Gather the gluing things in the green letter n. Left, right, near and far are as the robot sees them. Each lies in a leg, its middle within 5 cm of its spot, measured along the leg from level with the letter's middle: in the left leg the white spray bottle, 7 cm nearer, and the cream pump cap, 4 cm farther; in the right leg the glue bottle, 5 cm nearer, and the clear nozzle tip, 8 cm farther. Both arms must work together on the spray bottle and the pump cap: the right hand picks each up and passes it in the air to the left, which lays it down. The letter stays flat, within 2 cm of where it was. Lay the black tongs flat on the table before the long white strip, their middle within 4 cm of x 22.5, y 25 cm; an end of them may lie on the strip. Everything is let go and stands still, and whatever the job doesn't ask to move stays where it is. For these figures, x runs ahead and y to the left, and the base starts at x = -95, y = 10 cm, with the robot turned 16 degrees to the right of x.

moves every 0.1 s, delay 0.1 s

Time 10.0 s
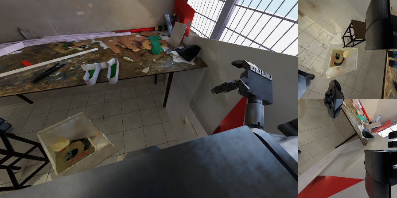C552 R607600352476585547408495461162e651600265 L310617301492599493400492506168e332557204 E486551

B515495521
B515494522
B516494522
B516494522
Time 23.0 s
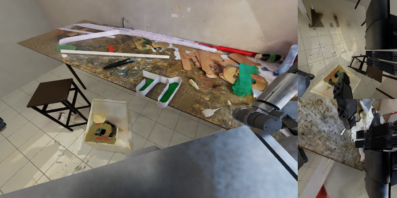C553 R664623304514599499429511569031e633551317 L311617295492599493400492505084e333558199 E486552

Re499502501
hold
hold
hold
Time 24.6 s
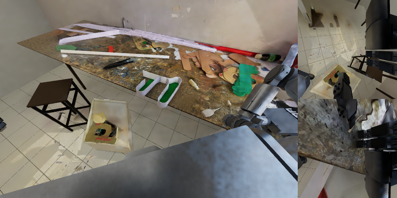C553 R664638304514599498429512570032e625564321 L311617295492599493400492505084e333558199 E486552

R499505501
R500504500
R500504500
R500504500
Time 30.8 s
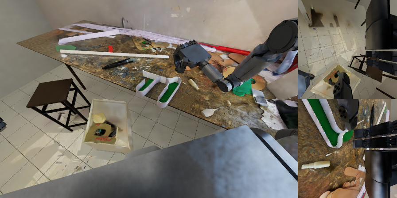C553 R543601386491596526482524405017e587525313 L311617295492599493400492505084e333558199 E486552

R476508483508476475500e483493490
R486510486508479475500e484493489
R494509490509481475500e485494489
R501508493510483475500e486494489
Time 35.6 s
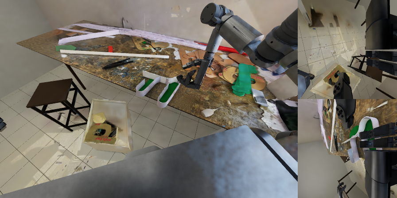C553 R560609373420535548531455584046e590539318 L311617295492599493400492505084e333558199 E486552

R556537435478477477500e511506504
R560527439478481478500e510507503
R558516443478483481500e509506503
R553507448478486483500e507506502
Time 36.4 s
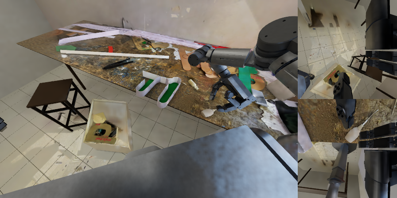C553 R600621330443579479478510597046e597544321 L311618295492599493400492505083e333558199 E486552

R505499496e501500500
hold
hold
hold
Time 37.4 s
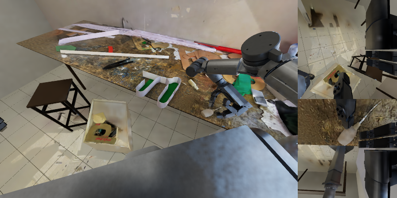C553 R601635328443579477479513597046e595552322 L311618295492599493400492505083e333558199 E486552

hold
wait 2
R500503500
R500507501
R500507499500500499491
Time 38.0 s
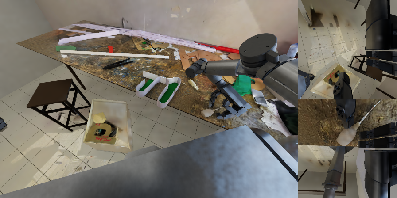C553 R602636328444579477479513597046e595553323 L311618295492599493400492505083e333558199 E486552

R500506497500500499491
R501506496500500500489
R501505496500500500491
R500502498499500500488
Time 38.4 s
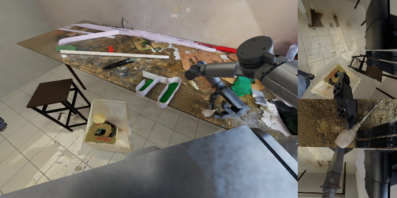C553 R602639327445580477479513597030e595555323 L311618295492599493400492505083e333558199 E486552

R500501500499500500490
R500500500500500500495
hold
hold
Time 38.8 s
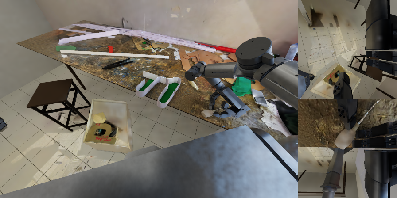C553 R602639326445580476479514597022e595555323 L311618295492599493400492505083e333558199 E486552

hold
R500498500500500500490
R500496500500500500490
R500491500
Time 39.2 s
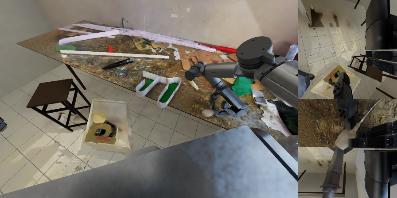C553 R602638327445580476479514597009e595554323 L311618295492599493400492505083e333558199 E486552

R500487500
R500486501
R500487500
R500486500
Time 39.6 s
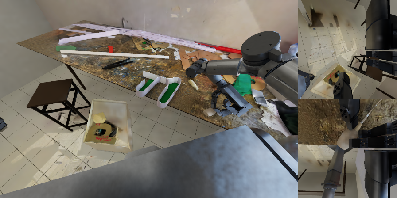C553 R602633326444580477478513597009e596550322 L311618295492599493400492505083e333558199 E486552

R500486500
R500486500
R500492501
R500492501
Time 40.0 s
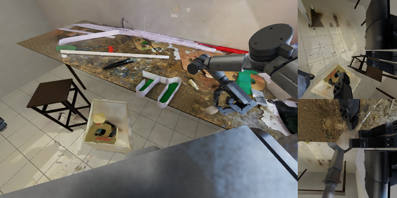C553 R602628326445580477479513597009e597546322 L311618295492599493400492505083e333558199 E486552

R500488500
R500486500
R500486500
R500486500
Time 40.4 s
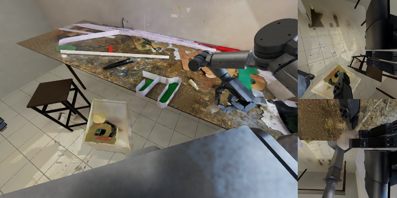C553 R602622327445580477479513597009e597543321 L311618295492599493400492505083e333558199 E486552

R500486500
R500486500
R500492500
R500498501
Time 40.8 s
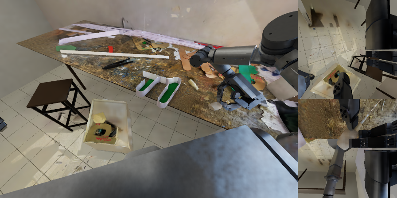C553 R602617327445580477479513597009e598540320 L311618295492599493400492505083e333558199 E486552

hold
hold
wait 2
R499500501501501500500e501498500
R494502504503503501500e501499500
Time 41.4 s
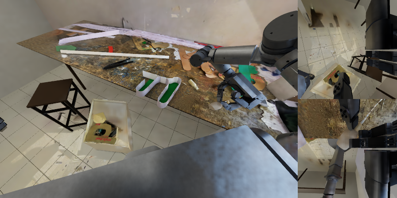C553 R602617327445580477479513597009e598540320 L311618295492599493400492505083e333558199 E486552

R487505509506505503500e500501500
R480507515508508504500e498501500
R474508520510512505500e496503500
R469508523512515506500e497503500
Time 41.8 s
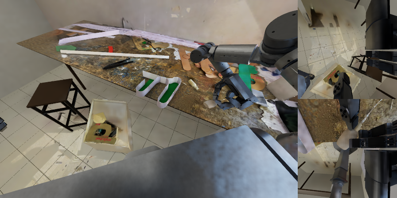C553 R594620333438579494492501600009e597541320 L311618295492599493400492505083e333558199 E486552

R465506526512518506500e496504500
R462504529512521507500e494505500
R461502531511524508500e495504500
R461499532510528509500e494505500
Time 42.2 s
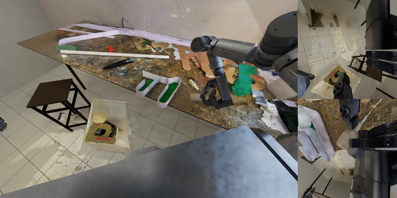C553 R578622346435570529524483595009e595543320 L311618295492599493400492505083e333558199 E486552

R462496532508531509500e495504500
R465492532505533509500e492506500
R467491530501534510500e491507500
R471490528498536510500e490507500
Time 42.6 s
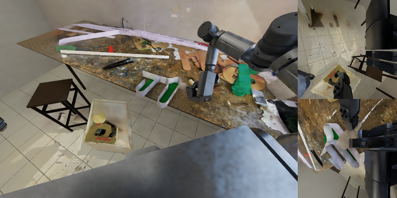C553 R562620360450558565570483569009e592545320 L311618295492599493400492505083e333558199 E486552

R475490525495538510500e495506500
R478490520490537512500e494506499
R480491516487537513500e494504499
R483491511483536513500e492503498
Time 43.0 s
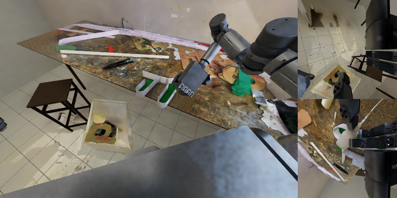C553 R552616369483563576598502520009e588548320 L311618295492599493400492505083e333558199 E486552

R483491507479535514500e493503499
R485492504478532514500e492503499
R486492501477530514500e491502498
R487492499475528515500e493502499
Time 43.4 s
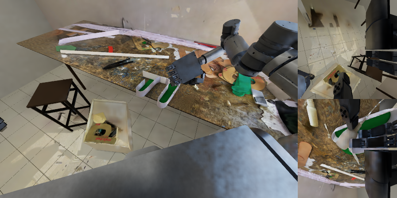C553 R547613371502584554592520465009e585550320 L311618295492599493400492505083e333558199 E486552

R487493498475525515500e494503499
R488493497476522515500e494503499
R490493496477519514500e494502499
R492493497479516513500e495501499
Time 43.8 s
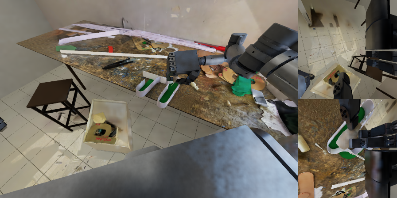C553 R542610369494598519569517429009e582551319 L311618295492599493400492505083e333558199 E486552

R492492497482514512500e495501499
R494494498484512510500e495500499
R495495498487509509500e497501499
R497496499491506506500e498500500
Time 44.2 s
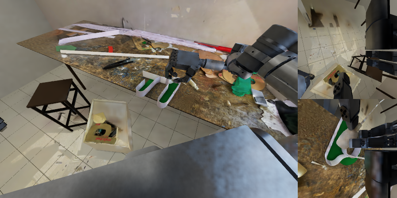C553 R539608368480598497552508415009e580551319 L311618295492599493400492505083e333558199 E486552

R498497499495503503500e499500500
Re500500500
hold
hold
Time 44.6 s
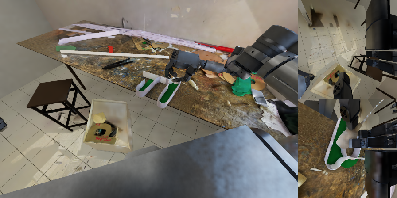C553 R538607368477597493550505413009e581554319 L311618295492599493400492505083e333558199 E486552

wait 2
R499516502e505511503
R498547503e513533506
R498553500e515537505
R500526498e508518502
R501505499
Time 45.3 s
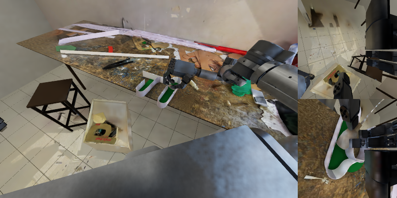C553 R537623369477597493550505413009e583562320 L311618295492599493400492505083e333558199 E486552

hold
hold
hold
R500499500500500500529
R500500500500500500529
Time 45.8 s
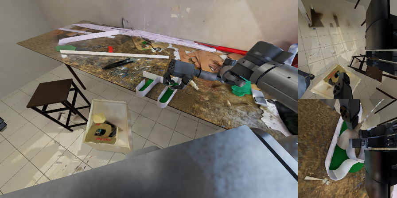C553 R537623369477597493549505413030e584563320 L311618295492599493400492505083e333558199 E486552

R500500500500500500508
hold
hold
hold
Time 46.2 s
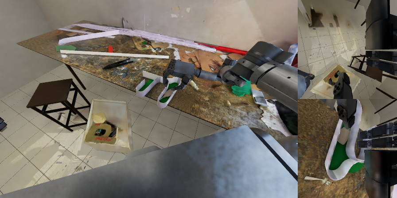C553 R537623369477597493549505413040e584562320 L311618295492599493400492505083e333558199 E486552

R499494500
R499488500
R501486500
R500485500
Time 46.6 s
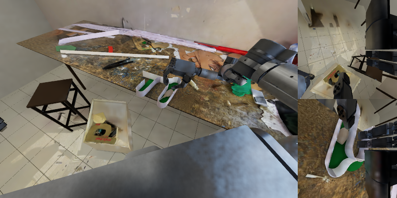C553 R538619369477597493549505413040e583559320 L311618295492599493400492505083e333558199 E486552

R499485500
R499486500
R500487500
R500487500500500501510
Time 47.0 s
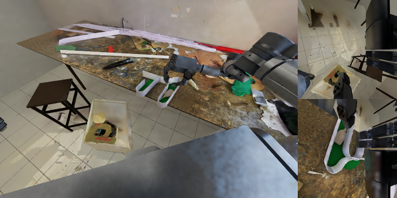C553 R538613369477597493549505413040e582555320 L311618295492599493400492505083e333558199 E486552

R500486500500500501510
R500486501
R499486501
R499492500
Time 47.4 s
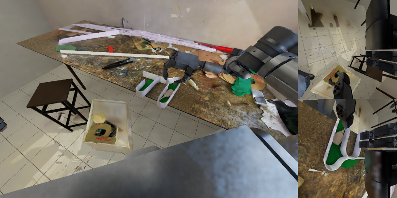C553 R538608369476597493549506413050e581552319 L311618295492599493400492505083e333558199 E486552

R500498500
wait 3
B503499494
B506497489
B508496484
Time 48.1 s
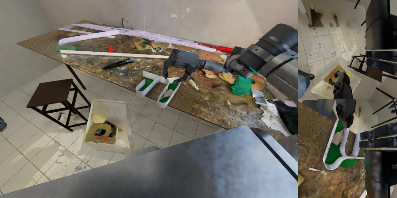C553 R538607369476597493549506413050e581551319 L311618295492599493400492505083e333558200 E486552

B510496481
B511496479
B512496478
B512496478
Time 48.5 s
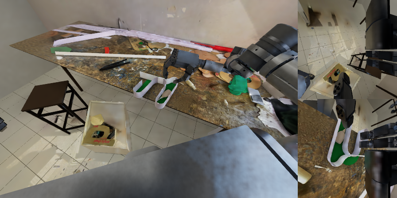C552 R536608375476597493548506413050e579552325 L308619304492599493400492506083e329559207 E486552

B512496478
B511496478
B511496478
B511496478
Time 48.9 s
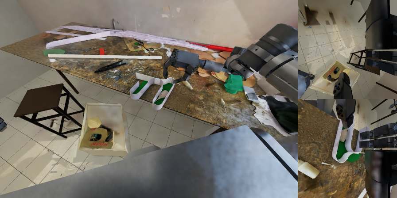C552 R537602380476597493549506413050e581546330 L311613306492599493400492505083e333553210 E486552

B512496478
B512496478
B512496478
B512496478
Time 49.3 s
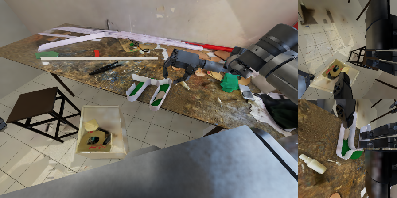C552 R539604373476597493549506413050e582548322 L312616300492599493400492505083e333556203 E486552

B511496477
B511496477
B511496477
B512496478
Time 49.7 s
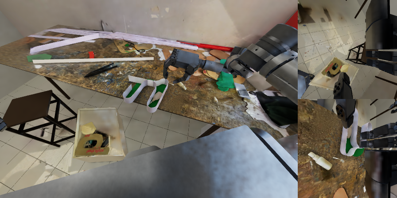C552 R538605374476597493548506413050e581549324 L311617302492599493400492506083e332557206 E486552

B512496478
B512496478
B511496478
B511496478
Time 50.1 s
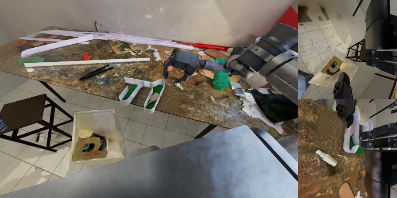C553 R539607373476597493548506413050e582551323 L312619300492599493400492506083e333559204 E486552

B511496478
B512496478
B512496477
B512496477
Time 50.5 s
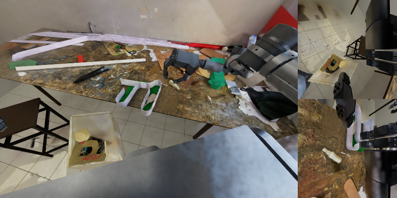C552 R538606375476597493549506413050e582550325 L312618301492599493400492505083e334558204 E486552

B511496477
B511496478
B511496478
B512496478
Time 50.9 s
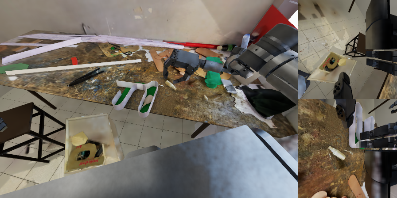C552 R540605372476597493549506413050e583549322 L313617299492599493400492505083e334557203 E486552

B512496478
B512496478
B511496478
B512496478
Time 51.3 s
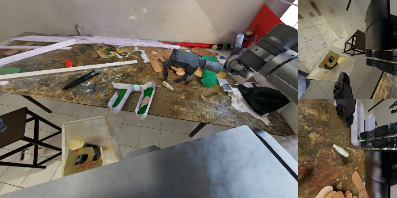C552 R536605376476597493549506413050e580549326 L310617301492599493400492505083e332557204 E486552

B512496477
B512496475
B512495472
B514495466
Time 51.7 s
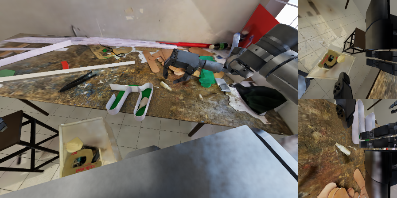C552 R538610374476597493550506414050e582554325 L312622297492599493400492503083e335562201 E486552

B513495464
B513495464
B513495468
B514494468
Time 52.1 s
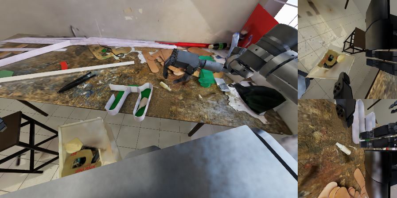C552 R534603376476597493549506413050e578547326 L308615301492599493400492504083e330555204 E486552

B513494470
B512495473
B511495476
B511494477
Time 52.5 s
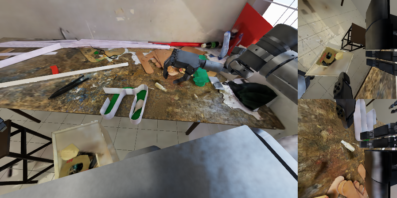C553 R541607377476597493549506413050e584551327 L314618303492599493400492505083e336558207 E486552

B510494477
B510494478
B510494478
B511494478
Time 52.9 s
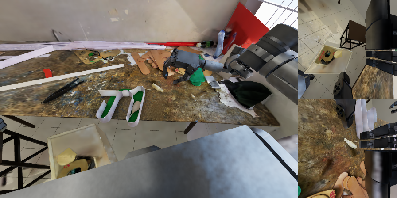C552 R539605374476597493549506413050e583548324 L312616299492599493400492505083e335556203 E486552

B511494478
B511493478
B511493478
B510493477
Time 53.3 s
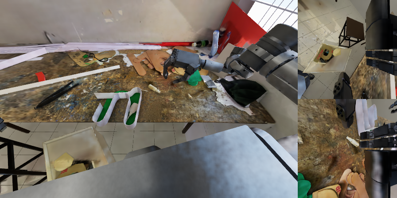C553 R535607371476597493548506413050e578551321 L308618298492599493400492505083e329558202 E486552

B510494477
B510494477
B511494478
B511494478
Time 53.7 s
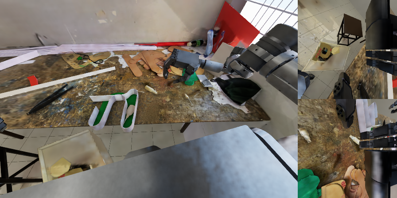C553 R536607369476597493549506413050e580550319 L309618296492599493400492505083e331558200 E486552

B511494478
B511494478
B511494478
B511494478
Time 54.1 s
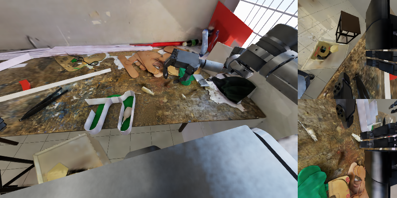C553 R540603370476597493548506413050e583547320 L312614298492599493400492506083e333554202 E486552

B511494478
B510494477
B510493477
B510493477
